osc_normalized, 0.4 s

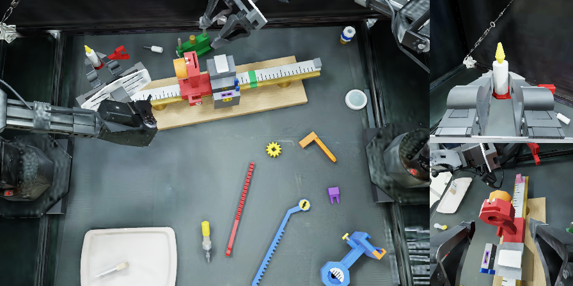R 251 11 236, -46 78 -42, 87 31 -39, 65. L 213 260 212, 81 55 -20, 55 -83 -4, 14. Camera -171 13 885, 27 -1 -96, -3 -100 0

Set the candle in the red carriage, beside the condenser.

[0.000, 0.000, 0.000, 0.000, 0.000, 0.000, -1.00, -0.102, -0.243, -0.153, 0.040, -0.173, -0.311, 1.00]
